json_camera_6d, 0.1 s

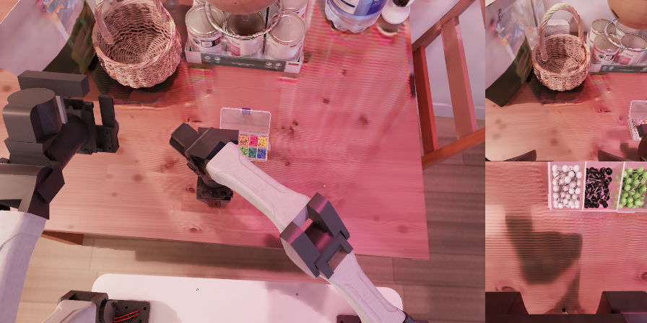R -63 100 932, 1 32 95, 100 8 -3, 26. L -273 -65 729, 6 -55 83, 100 8 -2, 74. Camera 933, 1 -31 -95
{"right": {"position": [-0.063, 0.100, 0.932], "rotation": [0.082, -0.944, 0.319, 0.997, 0.075, -0.034], "gripper": 0.026}, "left": {"position": [-0.273, -0.065, 0.729], "rotation": [0.060, -0.832, -0.552, 0.996, 0.083, -0.018], "gripper": 0.074}}

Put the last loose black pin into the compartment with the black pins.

{"right": {"position": [-0.064, 0.101, 0.933], "rotation": [0.078, -0.943, 0.323, 0.997, 0.071, -0.033], "gripper": 0.025}, "left": {"position": [-0.273, -0.064, 0.729], "rotation": [0.060, -0.833, -0.551, 0.996, 0.083, -0.018], "gripper": 0.074}}
